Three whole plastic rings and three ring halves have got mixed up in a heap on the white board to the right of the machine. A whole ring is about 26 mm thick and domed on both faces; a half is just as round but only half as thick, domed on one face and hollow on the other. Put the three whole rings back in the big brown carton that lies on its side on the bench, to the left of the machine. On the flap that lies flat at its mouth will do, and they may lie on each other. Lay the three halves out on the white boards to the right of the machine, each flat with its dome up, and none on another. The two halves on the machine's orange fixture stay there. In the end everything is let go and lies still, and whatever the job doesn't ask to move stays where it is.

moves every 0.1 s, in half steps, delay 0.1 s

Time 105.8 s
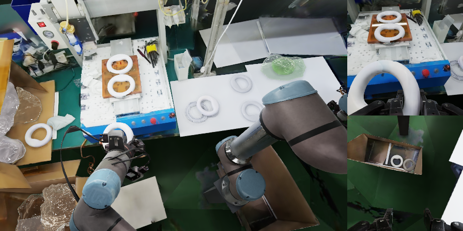C565 R689716344501600500448500585052 L460676311500576564600499502028

hold
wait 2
L495500507
L482498523497494503490
L459500550493488506490
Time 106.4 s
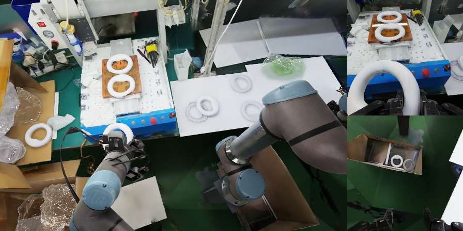C565 R689716344501600500448500585052 L460676310500576565600499502028

L431502582489480511490
L395510614486472513490
L355524643481464518490
L311544665477458519490
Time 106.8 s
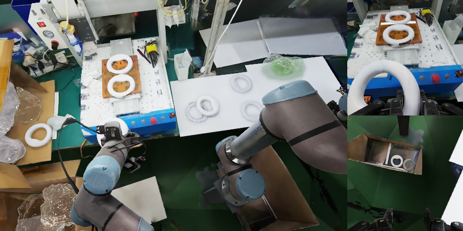C565 R689716344501600500448500585052 L453676319492578562600503510028

L342540633480466516490
L305560639477462514490
L263586639475458513490
L302574609478466510490
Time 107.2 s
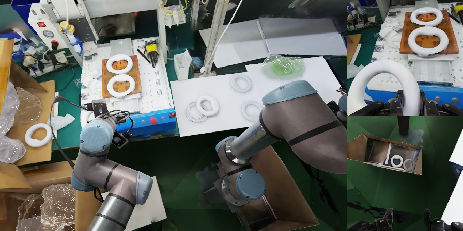C565 R689716344501600500448500585052 L432681336477582552596511525028

L252602608475462509490
L312580575481472505490
L261610573476468505490
L314586550483476504490
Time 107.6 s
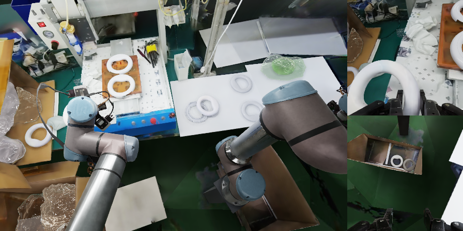C565 R689716344501600500448500585052 L406692349467585540591518537028

L260618544480470502490
L313594527484478502490
L265624518480472500490
L319598508485478500490
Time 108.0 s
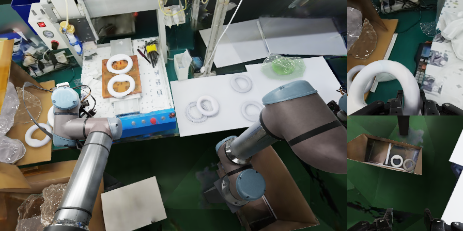C565 R689716344501600500448500585052 L381704355462588529586522546028

L278624495481474499490
L257642478481472499490
L301616477484478497490
L300622463484478497490
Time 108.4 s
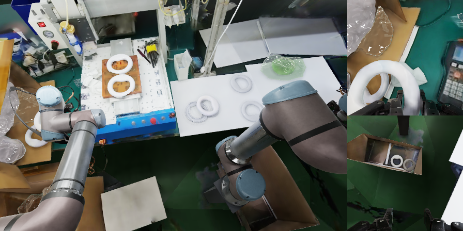C565 R689716344501600500448500585052 L356718355459589518581526553028

L324612458486480496490
L356594461488484497490
L398568470492488499490
L437542480494492498490
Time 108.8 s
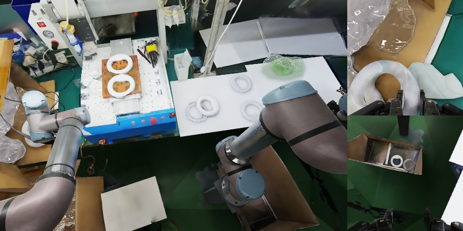C565 R689716344501600500448500585052 L335731351459591510576529558028

L465524490
L481512494
L490506498
L494504500
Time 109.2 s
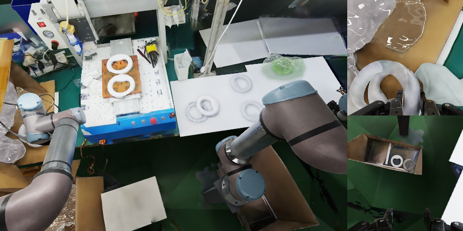C565 R689716344501600500448500585052 L329734349459591507575529559028

L496502500
hold
hold
hold
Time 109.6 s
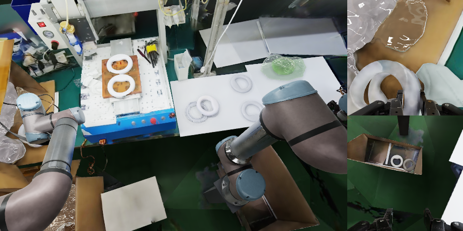C565 R689716344501600500448500585052 L328735349459591507575529560028

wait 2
L500510500
L498520499
L497532501499500502490
L496540500
L494544500
